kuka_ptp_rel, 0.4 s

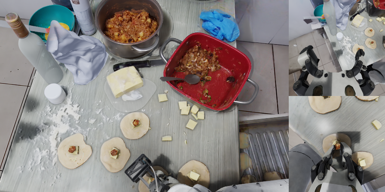R joints 8 -52 -6 -142 -4 53 63, 247 -18 32, 29 33 -90, 78 -62 2, 17. L joints 113 -29 -162 -118 -8 -18 -80, 355 440 260, 75 -31 -58, -40 -92 -3, 120. Camera 189 8 815, 39 5 -92, 12 -99 0

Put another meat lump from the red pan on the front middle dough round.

R: PTP_REL {A1 0.13, A2 0.08, A3 0.13, A4 -0.05, A5 0.11, A6 -0.05, A7 0.12}
R: GRIP(28.2)
